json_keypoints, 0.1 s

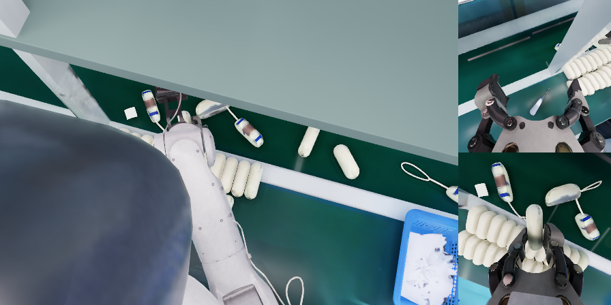R 434 86 98, 46 23 -86, 45 -89 -1, 30. L 362 448 232, 77 -31 -57, -37 -93 1, 121. Camera 149 -101 961, 28 8 -96, 27 -96 0
{"right": {"points": [378.8, 58.3, 201.4, 422.4, 109.0, 98.6, 445.0, 63.9, 98.3]}, "left": {"points": [269.9, 485.3, 299.5, 335.9, 383.0, 232.2, 387.6, 513.8, 231.2]}}

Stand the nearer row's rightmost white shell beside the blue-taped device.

{"right": {"points": [429.2, 101.1, 201.2, 476.6, 142.8, 98.7, 487.4, 125.9, 98.8]}}
